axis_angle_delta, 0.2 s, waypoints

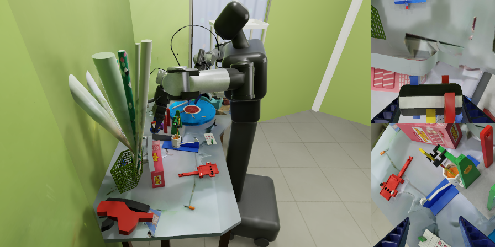R 253 -16 240, 16 73 -66, 72 -54 -43, 59. L 424 188 184, 31 23 -92, 45 -89 -8, 66. Camera 58 1124 886, 17 -81 -57, -98 -20 0

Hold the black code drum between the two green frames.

right position: 0.0 0.0 0.0; rotation: -0.24 0.13 -0.96 0.1; gripper: 6.0
left position: -1.4 0.6 -0.1; rotation: 0.23 0.01 0.97 2.1; gripper: 2.5
